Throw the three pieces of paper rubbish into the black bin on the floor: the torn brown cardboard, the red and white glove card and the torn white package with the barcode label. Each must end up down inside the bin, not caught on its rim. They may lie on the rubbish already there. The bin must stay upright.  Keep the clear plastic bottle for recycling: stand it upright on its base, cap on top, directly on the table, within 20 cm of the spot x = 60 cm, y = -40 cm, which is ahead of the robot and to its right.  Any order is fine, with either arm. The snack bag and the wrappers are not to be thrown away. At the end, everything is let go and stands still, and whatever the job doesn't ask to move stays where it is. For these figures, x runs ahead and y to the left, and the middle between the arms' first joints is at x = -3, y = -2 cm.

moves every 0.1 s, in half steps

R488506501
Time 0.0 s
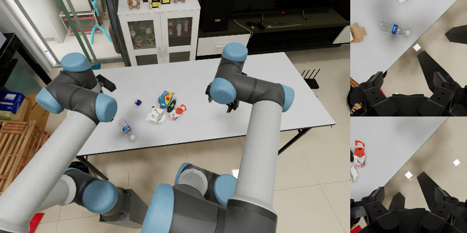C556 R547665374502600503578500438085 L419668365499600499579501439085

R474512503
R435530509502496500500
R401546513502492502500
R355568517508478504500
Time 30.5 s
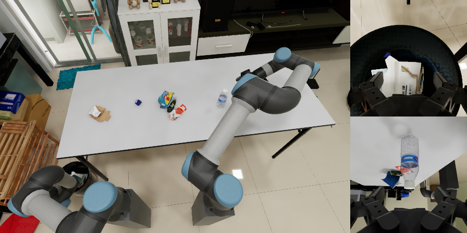C556 R598717456417550476528500404085 L286876351509577564599500487085

L496498498
L496498500
L496498500
L496498500
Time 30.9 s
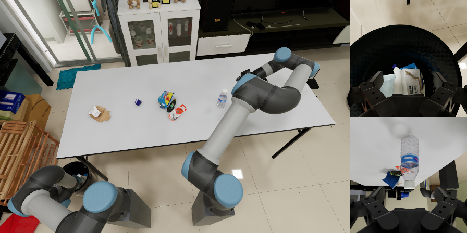C556 R598717456417550476528500404085 L286876351509577564599500487085

L496498500
L496498500
L496498500
L496498500
L496498500
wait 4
L498486496
L496472492
L491434478
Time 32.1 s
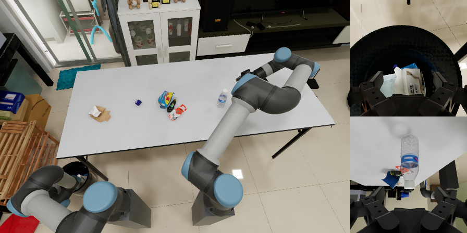C556 R598717456417550476528500404085 L286875350509577564599500487085

L488398465
L484350455500502500500
L481314447500506502500
L483286445498514506500
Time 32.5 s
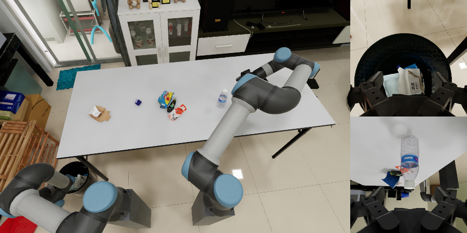C556 R598717456417550476528500404085 L284863346509577563599500486085

L485270447496520508500
L488260453493532512500
L492256460491542516500
L498252468491552520500
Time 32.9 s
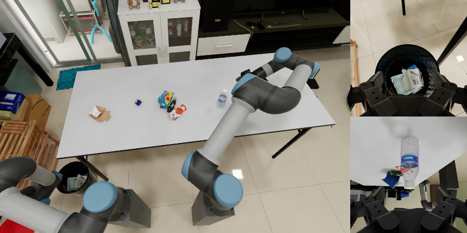C556 R598717456417550476528500404085 L281835340512578561597504477085

L499252474489558523500
L503250480489564525500
L507250486487566525500
L514252499487568525500
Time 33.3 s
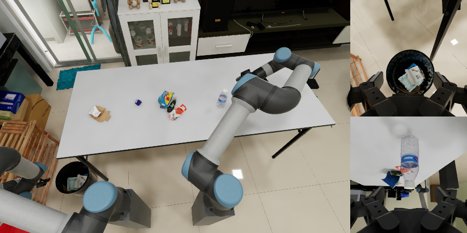C556 R598717456417550476528500404085 L280801337518583552586512451085

L522252509485570525500
L537258528485570525500
L550262543485570527500
L571276568487570527500
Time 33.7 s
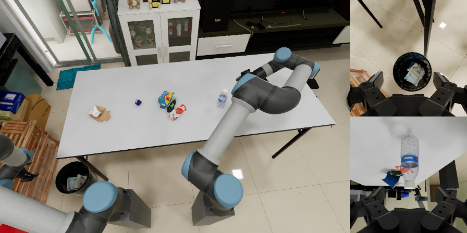C556 R598717456417550476528500404085 L283772340522588541567517427085

L586288586487570527500
L606312612487570527500
L622332628487570527500
L637362645485570527500
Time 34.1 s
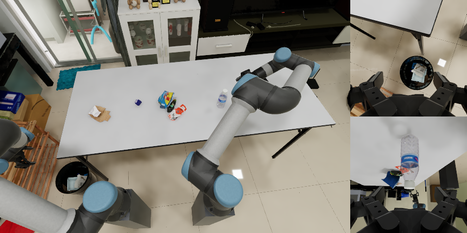C556 R598717456417550476528500404085 L294748352522593529541518411085

L646384658485570525500
L656410668485570525500
L659430674485570525500
L665452679487570527500
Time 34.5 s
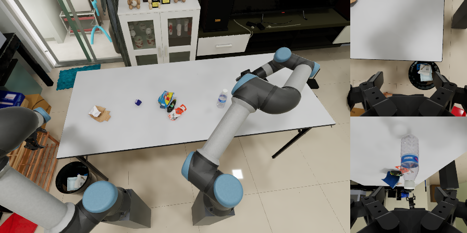C556 R598717456417550476528500404085 L311736372519597517512515402085

L667468681487570527500
L669480683487570527500
L669490683487570527500
L669496685487564525500
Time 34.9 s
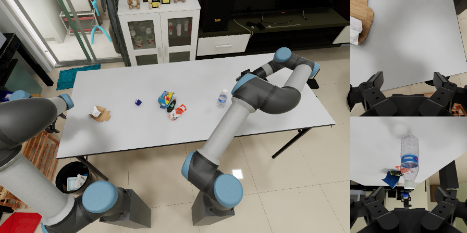C556 R598717456417550476528500404085 L330733393511599507481509402085

L669498687489560523500
L667502685489550519500
L665508681491542516500
L640532653493530512500
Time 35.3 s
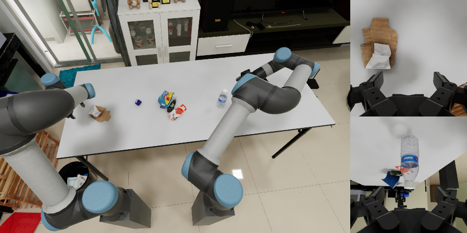C556 R598717456417550476528500404085 L350733416503600502460503408085

L616554624496522508500
L580566584498514506500
L551570555498508502500
L531560530
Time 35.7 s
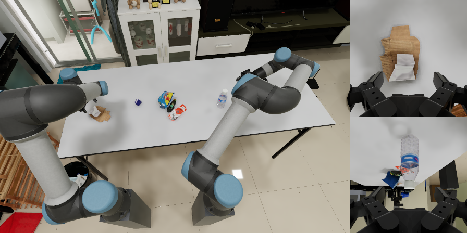C556 R598717456417550476528500404085 L360739427500600500453500411085

L517548517
L512532509
L508522504
L506514502
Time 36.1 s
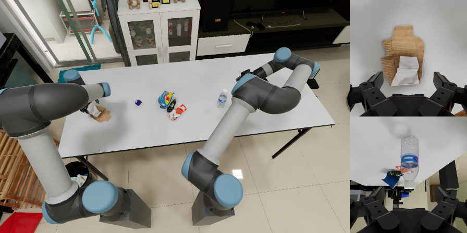C556 R598717456417550476528500404085 L361743429501600500453500412085

L506510502
L504508502
L504508500
L504506500
